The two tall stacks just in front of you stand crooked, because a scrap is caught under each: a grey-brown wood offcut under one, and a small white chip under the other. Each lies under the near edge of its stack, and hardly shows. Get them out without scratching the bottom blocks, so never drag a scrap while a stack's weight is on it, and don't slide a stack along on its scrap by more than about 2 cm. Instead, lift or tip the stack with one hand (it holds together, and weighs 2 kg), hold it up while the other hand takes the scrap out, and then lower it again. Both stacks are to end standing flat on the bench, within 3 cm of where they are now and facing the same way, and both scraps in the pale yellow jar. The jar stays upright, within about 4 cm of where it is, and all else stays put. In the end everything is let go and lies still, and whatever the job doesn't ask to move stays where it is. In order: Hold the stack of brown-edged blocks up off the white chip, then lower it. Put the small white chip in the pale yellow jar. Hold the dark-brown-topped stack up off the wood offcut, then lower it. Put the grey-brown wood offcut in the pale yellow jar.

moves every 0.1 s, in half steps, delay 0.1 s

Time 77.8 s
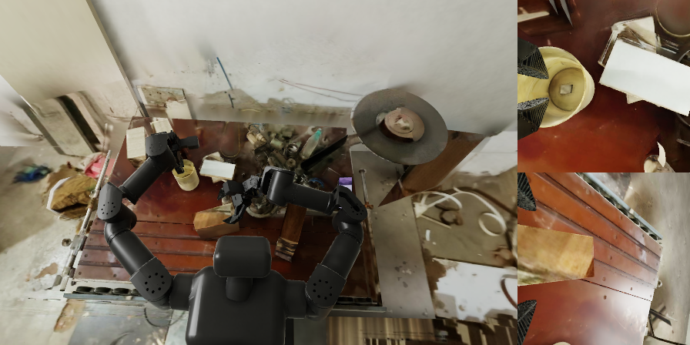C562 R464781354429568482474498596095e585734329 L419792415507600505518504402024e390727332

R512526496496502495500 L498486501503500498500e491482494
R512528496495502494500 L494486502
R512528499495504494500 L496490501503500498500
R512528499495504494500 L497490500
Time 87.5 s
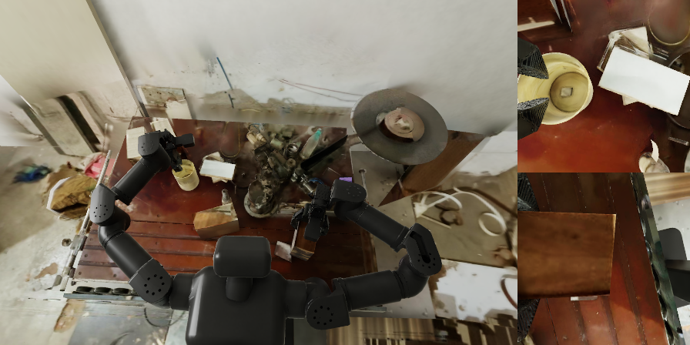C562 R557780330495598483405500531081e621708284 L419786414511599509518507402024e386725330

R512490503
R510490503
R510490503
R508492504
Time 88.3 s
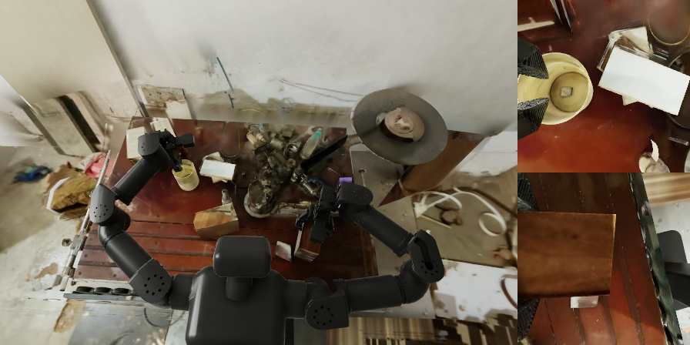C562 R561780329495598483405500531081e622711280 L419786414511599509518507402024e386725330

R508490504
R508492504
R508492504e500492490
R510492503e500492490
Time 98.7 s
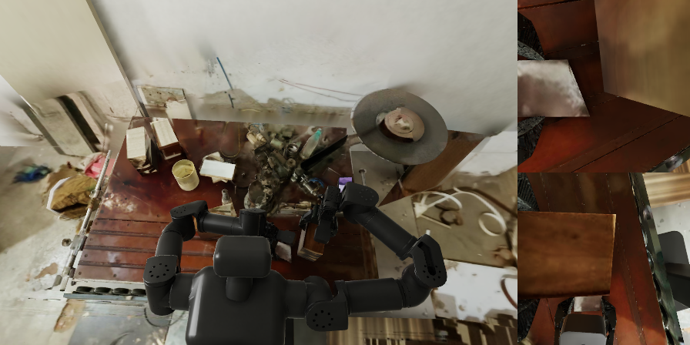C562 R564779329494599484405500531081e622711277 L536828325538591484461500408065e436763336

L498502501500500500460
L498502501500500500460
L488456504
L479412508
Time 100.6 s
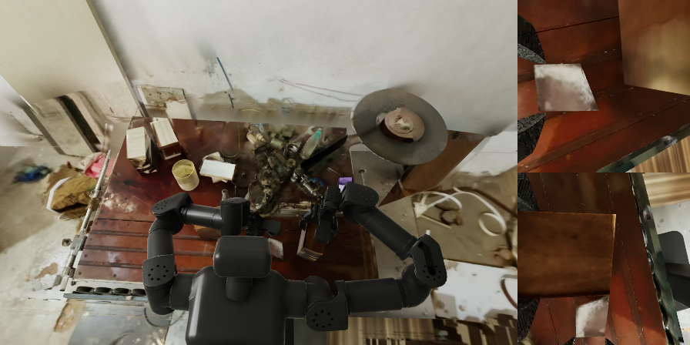C562 R564779329494599484405500531081e622711277 L516806329538591482463497407043e420753339

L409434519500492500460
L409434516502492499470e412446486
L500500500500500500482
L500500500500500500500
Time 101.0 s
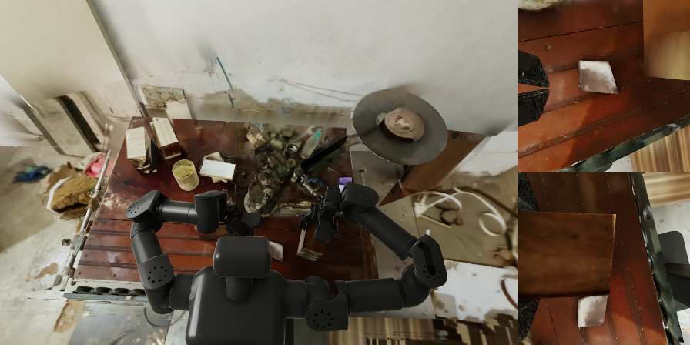C562 R564779329494599484405500531081e622711277 L502797331538591483467496406002e406747337

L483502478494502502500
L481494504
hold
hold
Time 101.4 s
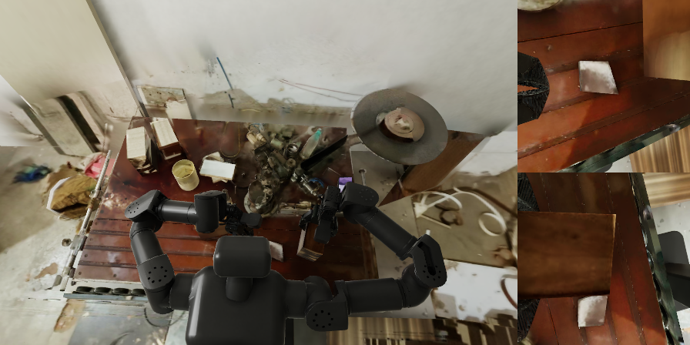C562 R564779329494599484405500531081e622711277 L501797329538591482466495406000e406746338

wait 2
L520522500499502498540
L542544499500506497540
L549558488500506500540
L548558487500504500540
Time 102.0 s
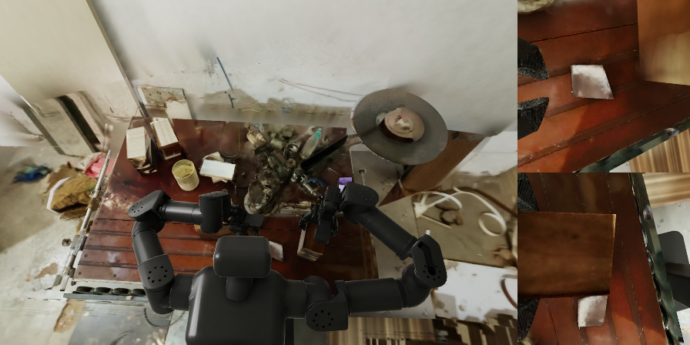C562 R564779329494599484405500531081e622711277 L507802330540590482465497406030e409748338

L529536488500502500540e523502508
L524532489500502503540e524498509
L532530499504502502533
L533532490501502502521
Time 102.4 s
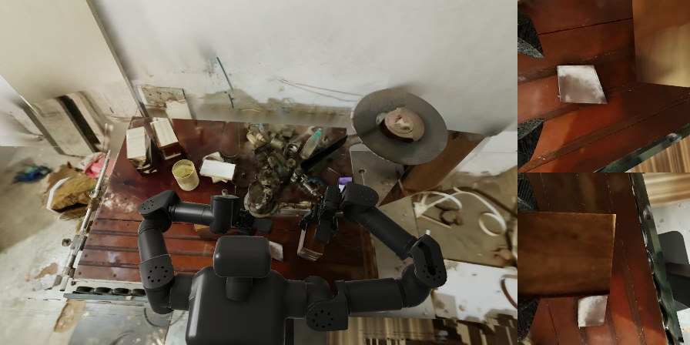C562 R564779329494599484405500531081e622711277 L514809329539590483464498407076e414750339

L517522490498502501510
L512518493
L515518494e513492508
L517520492501500502500e516490508
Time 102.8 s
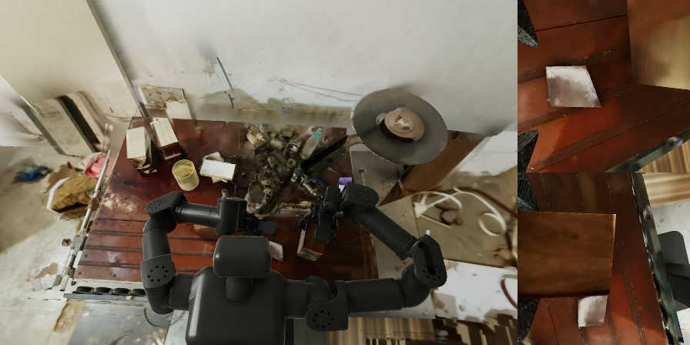C562 R564779329494599484405500531081e622711277 L519814327539590482463498407092e419752340

L512514499
L509512496
L508512497
L506512495e505488506
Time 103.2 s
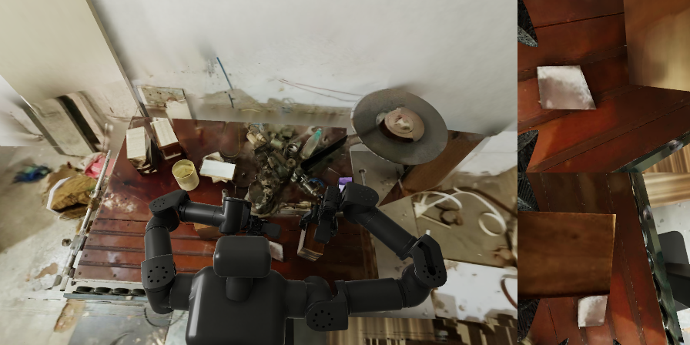C562 R564779329494599484405500531081e622711277 L521815328539591484463499407092e422751341

L506510495e506484508
L506508501503502500500
L506508498
L503506498
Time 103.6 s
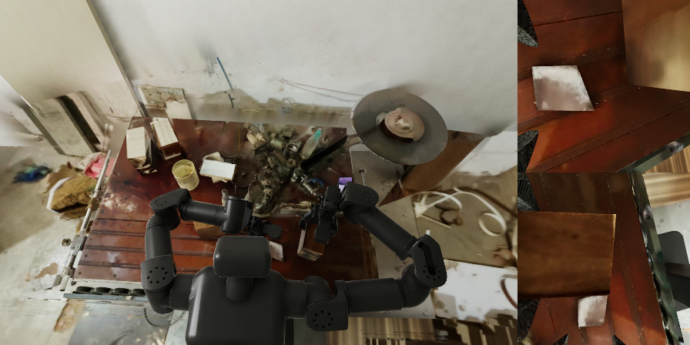C562 R564779329494599484405500531081e622711277 L522817327539591484463500407092e423750342

L502504499e502492503
hold
hold
hold
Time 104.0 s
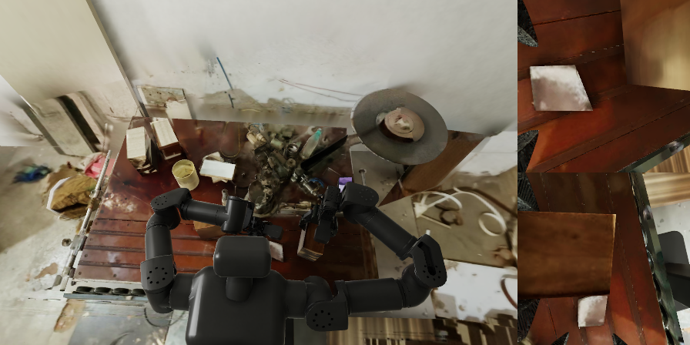C562 R564779329494599484405500531081e622711277 L522817327539591484463500407092e423749342

hold
hold
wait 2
L509524496
L520548490500498500500
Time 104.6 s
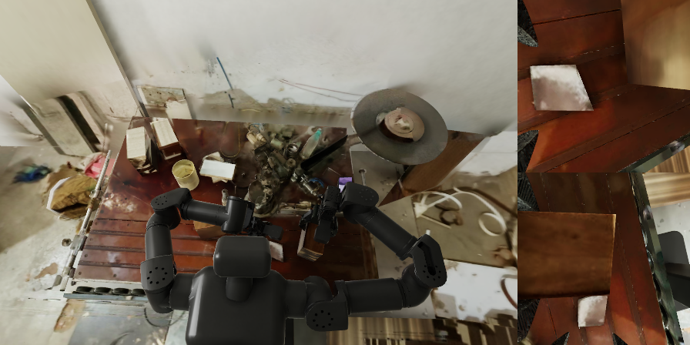C562 R564779329494599484405500531081e622711277 L523818327539591485463500407092e424749342

L518556484
L518550484
L511532492
L505520494
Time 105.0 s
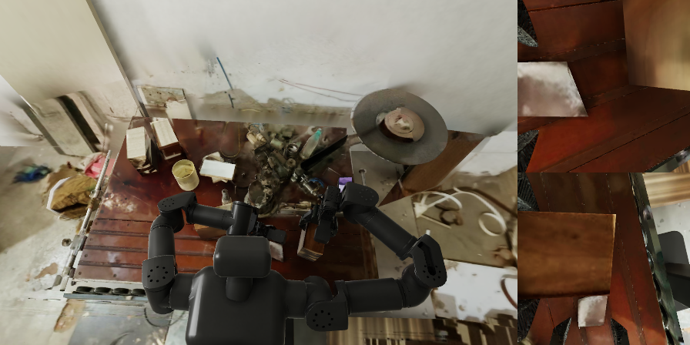C562 R564779329494599484405500531081e622711277 L527827325539591485463500407092e427753341

L502508499500500500460e504492505
L500504497500500500460e502490506
L500500503501500502460
L500500500500500500460
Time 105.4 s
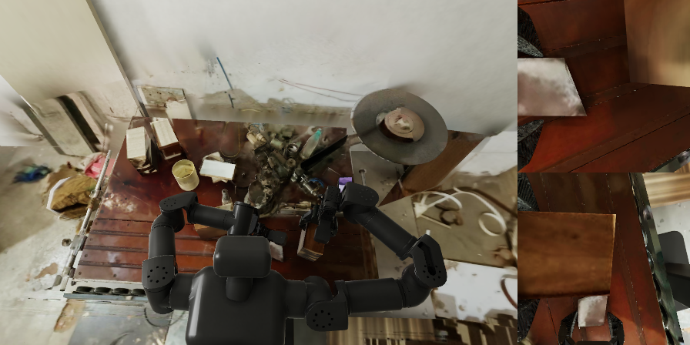C562 R564779329494599484405500531081e622711277 L527829325539591485463500407070e428753341

L498500501500500500460
L498500501500500500460
L498500501500500500460
L488454504
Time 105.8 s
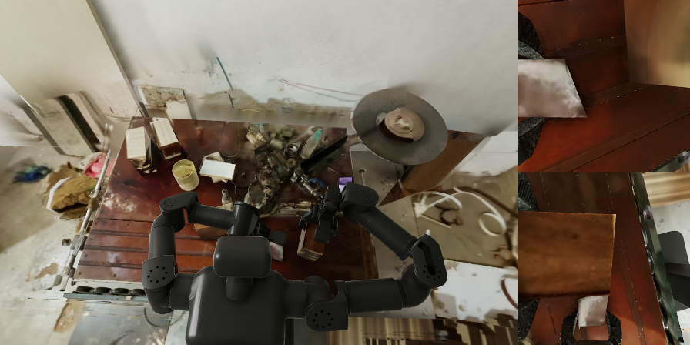C562 R564779329494599484405500531081e622711277 L527829325539591485463500407066e428752341

L479410508
L495424516
L504470512
hold
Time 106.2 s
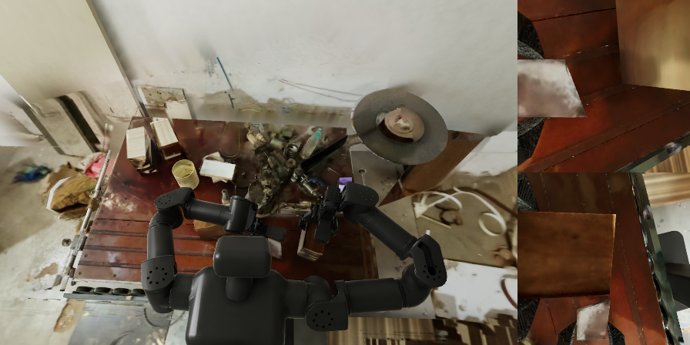C562 R564779329494599484405500531081e622711277 L525818326539591485463500407066e426748343

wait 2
L485486504
L472474506
L451454515500496500490
L438442517
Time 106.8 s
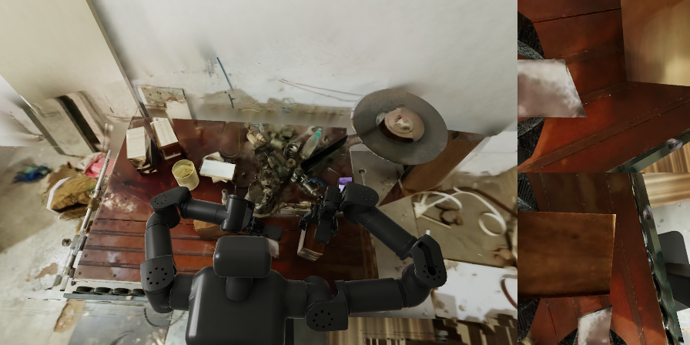C562 R564779329494599484405500531081e622711277 L519814326538591483464498407066e420745342

L426430521500494500490e424432499
L417424520501494502490e417420493
L414420532506492501490
L412422523504492502490
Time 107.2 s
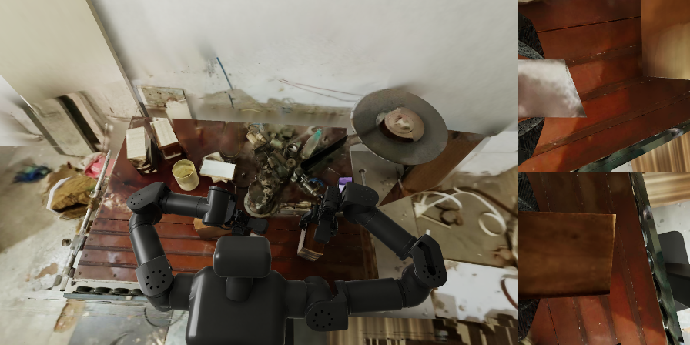C562 R564779329494599484405500531081e622711277 L502800328538591484468497405066e404733339

L408428524504490502490
L408432527504488499490e404434439
L418450527503488500490e413446435
L428466527503488500490
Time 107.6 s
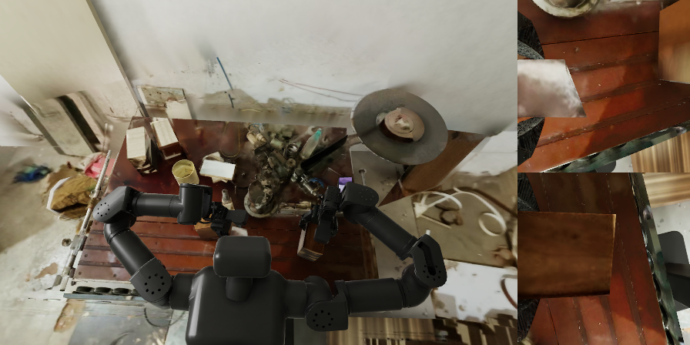C562 R564779329494599484405500531081e622711277 L484787332538592487475497403066e387723330

L432476523503488500490
L455486517501492502490
L456492518500490500490
L443492521500488500490
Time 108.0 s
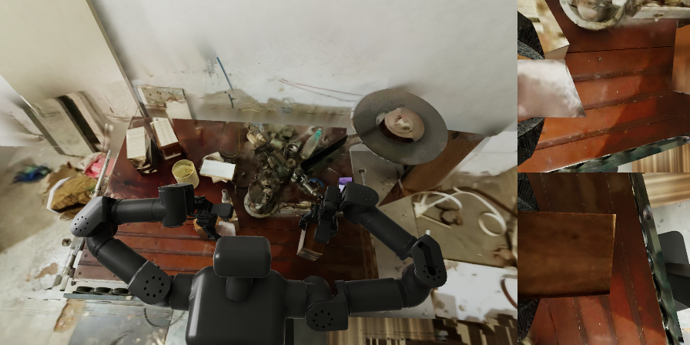C562 R564779329494599484405500531081e622711277 L474784336538592490480498402066e378720320

L430492527500484500490
L455496517500490500490
L453500518502490499490
L443498521502488499490
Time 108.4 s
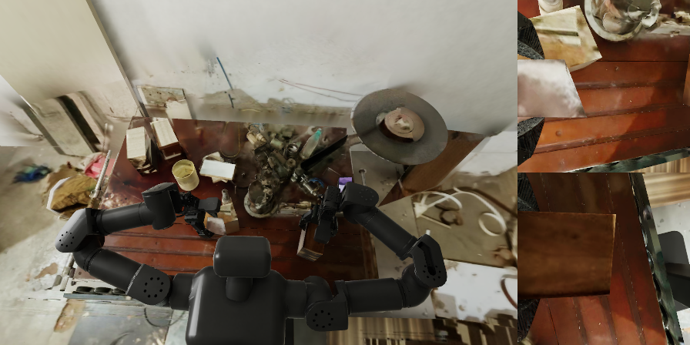C562 R564779329494599484405500531081e622711277 L462782341539592494489499401066e369719308

L434498525500484500490
L455498517500488500490
L461500514502490499490
L462498513502492499490
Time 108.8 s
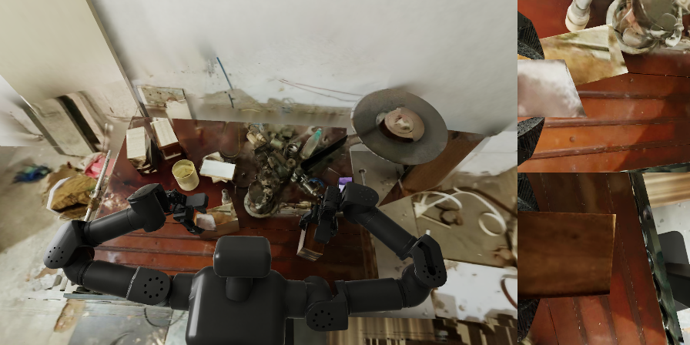C562 R564779329494599484405500531081e622711277 L452782345540592499497500400066e365720298

L466500511499492498490
L473500508499494498490
L478502507
L482502506500496500490
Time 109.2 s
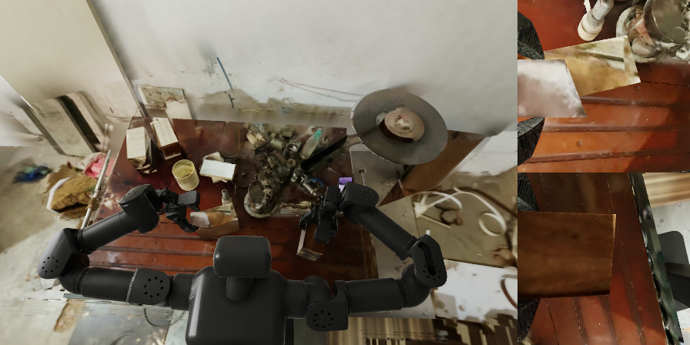C562 R564779329494599484405500531081e622711277 L446781347541591500501500400066e363720292

L484502505
L485502504500496500490
L488502501
L490500503
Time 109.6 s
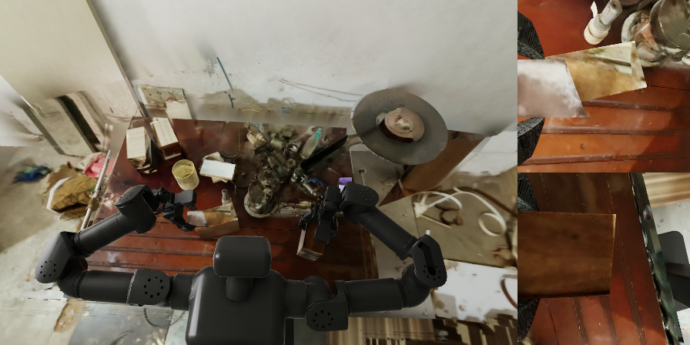C562 R564779329494599484405500531081e622711277 L444781348541591502503500400066e362720289

L490500503500498500490
L490502503
L494502502
hold
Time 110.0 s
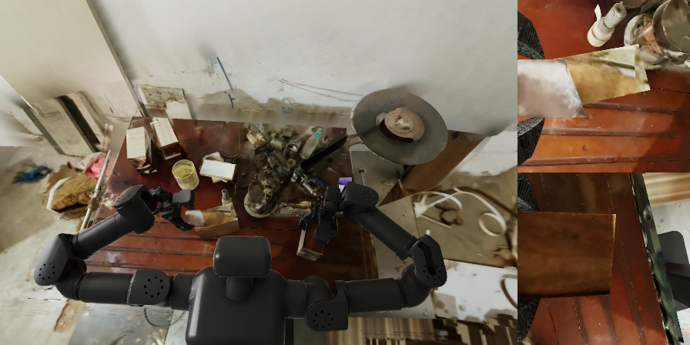C562 R564779329494599484405500531081e622711278 L442781348541591502504501400066e362720288

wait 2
R490502503 L499506498
R478506507 L499510498
R472508509 L498512501
R473508508 L498512501
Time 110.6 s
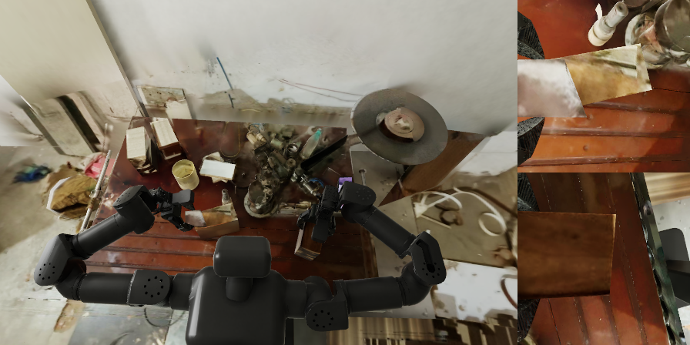C562 R561779330494599485405499532081e622709280 L442782348541591502504500400066e362720288

R478506507 L498510501
R476506505 L499510498
R475506506 L497510500
R472508509498500501490 L497510500
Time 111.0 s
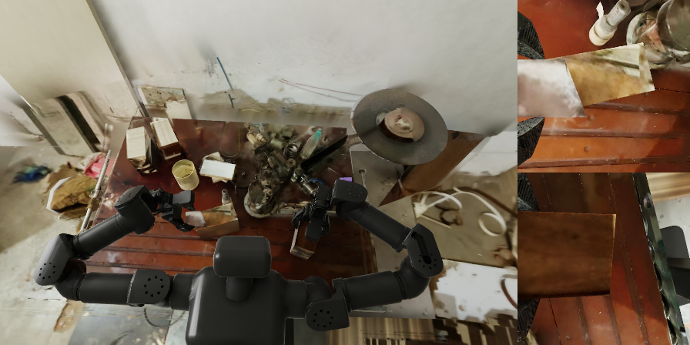C562 R556781331494599485405499532081e620705285 L442784348541591502504500400066e362721287

R472508509 L500510500
R476506508e485476526 L500510500
R479506508e483476528 L498508501
R477504510 L498506501
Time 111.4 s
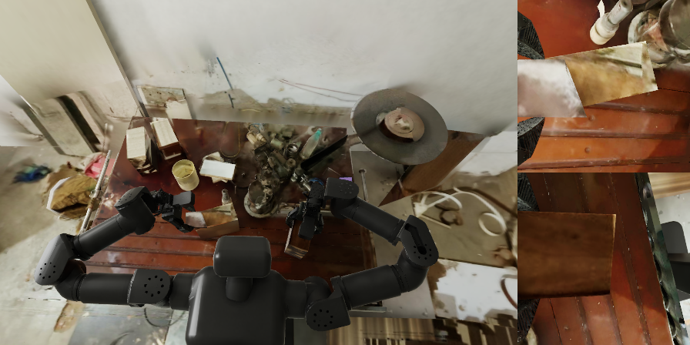C562 R550782333493598484405499532081e617702290 L442786348541591502504500400066e362721287

R476506511 L498504501
R472506509 L500504500
R476506508
R479512508 L500504500
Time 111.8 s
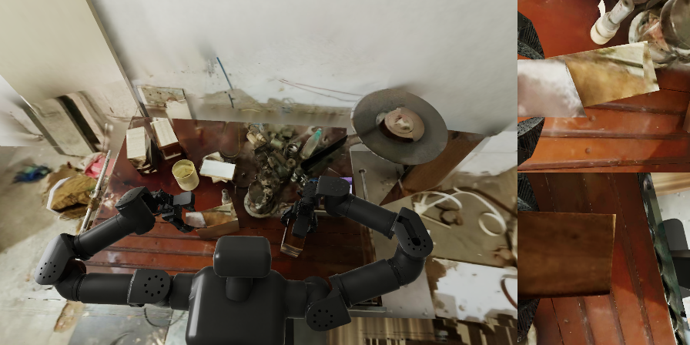C562 R545783334493598484405499532081e614699295 L442787348541591502504500400066e362721287

R482518509 L500506500
R483518508 L500506500
R491520504 L500508500
R497524502 L498508501
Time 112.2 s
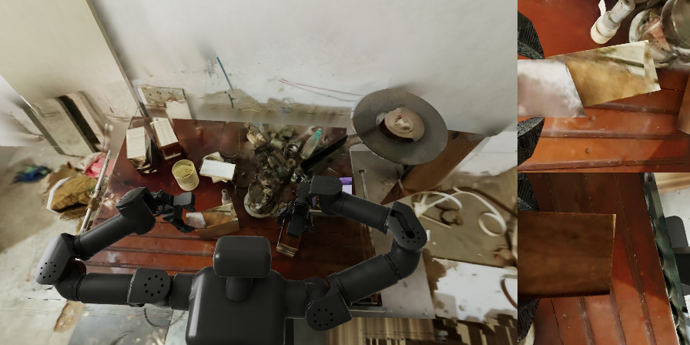C562 R542786335493598484405499532081e612698298 L442787348541591502504500400066e362721287

R501522502 L497508500
R502516499 L498508501
R500508500499502498490 L500506500
R501504502
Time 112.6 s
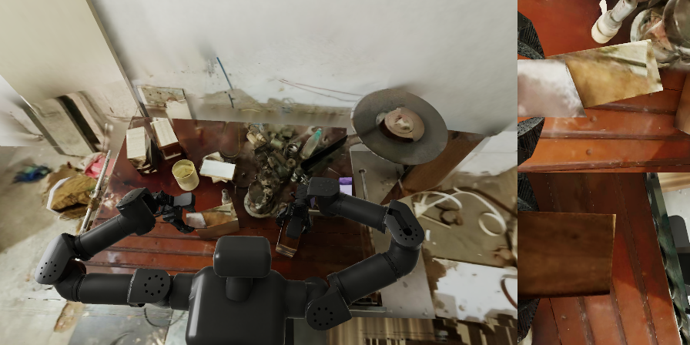C562 R542789336493598484405499532081e612698300 L441789348541591502504500400066e362721287

R500502500499500498515 L500502500500500500522
R500502500499500498515 L500502500498500501522
R502502499499500498514 L500502500498500501520
R506508498499500498508 L500502500500500500511
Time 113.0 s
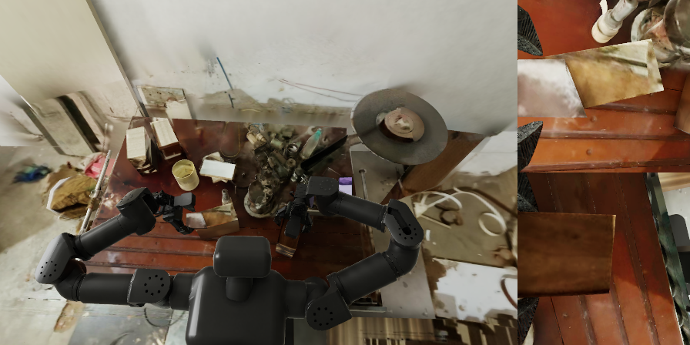C562 R541788336494599484405499533090e611698300 L442789348541591502504500400080e362721287

R505508496
R505508496
R505508496
R505508496
R506496498 L494490499
R506484501 L492480499
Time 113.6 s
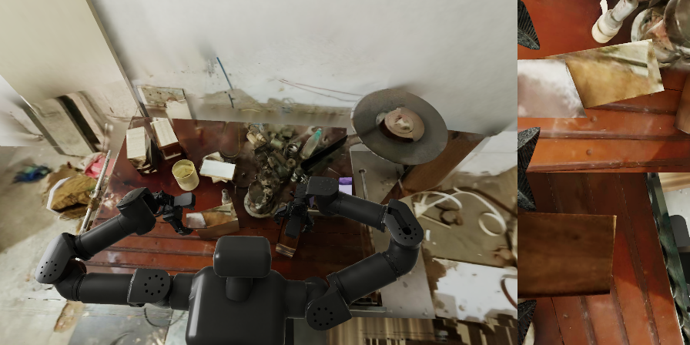C562 R542788336494598484405500532095e611697300 L441789348541591501504499400087e362721287

R504474505 L490472503
R503472508 L488470504
R505472506 L488468504
R504480505 L492476506
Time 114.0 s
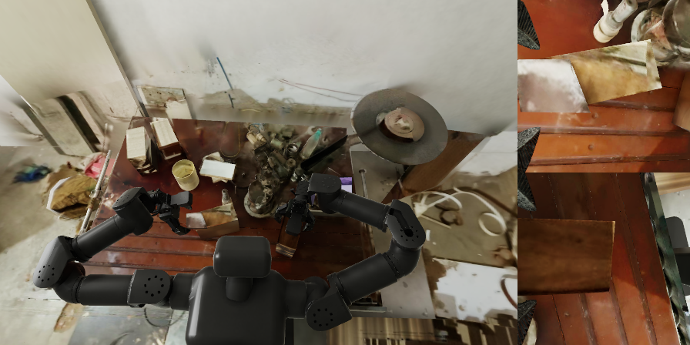C562 R542783337494598483405500532095e611696299 L439784347541591501504499400087e362721285

R502478506 L492488509498496497500
R504474505 L489496508492492493500
R503472508 L489500508490492493500
R503472508 L489504506488492494500
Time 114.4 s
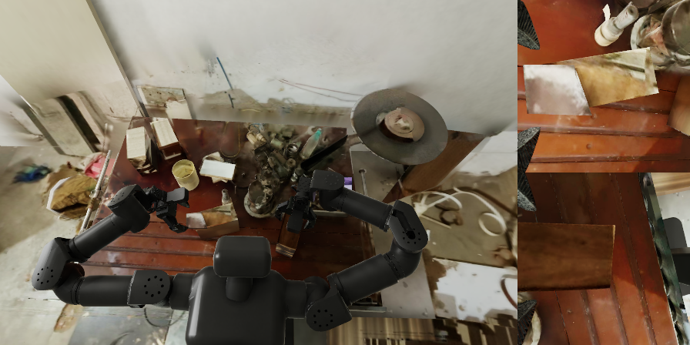C562 R542779337494598483405500532095e611695298 L438783349543590499507496400087e361720284

R503472508 L491504504488492494500
R504480505 L494502505492494496500
R502492503 L488504507484490489494
L483506508475484484494
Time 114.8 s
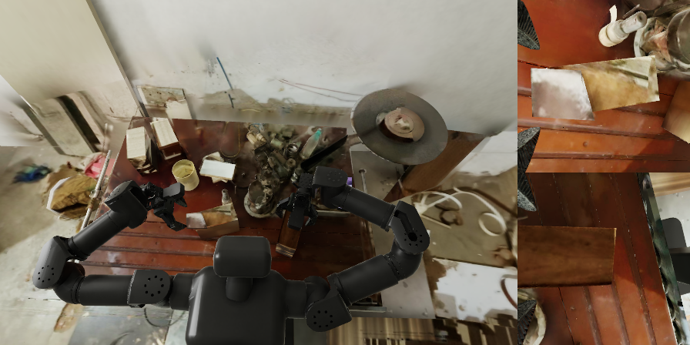C562 R543774338494598484405500532095e611694297 L436783350547588495512488401087e362721285

L483506508483486490494
L489506506484488489493
L488504504477484482495
L486506505482488489500
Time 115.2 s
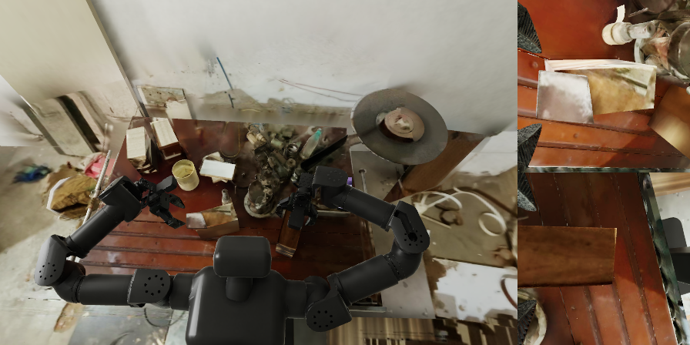C562 R543774339494599484405500533095e611694297 L433784351558580487521470407079e362721286

L488506504482488489495
L491504502478484484500
L490504503484488489500
L491504502482488489495
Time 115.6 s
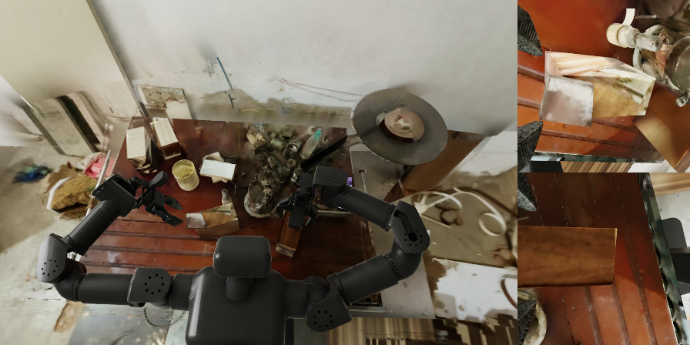C562 R543774339494599484405500533095e611694297 L430785352566574483526457413075e362722287

L493502500477484482500
L487506500473480480493
L490506497470480480495
L493506498470482480493
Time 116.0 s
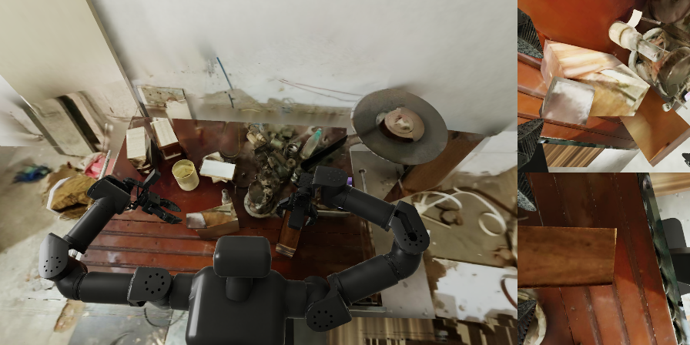C562 R543774338494598484405500533095e611694297 L429785351577560480529439426070e362723289

L493506498471482482495
L493504498471482482493
L493504498472482479495
L495504496470482480493
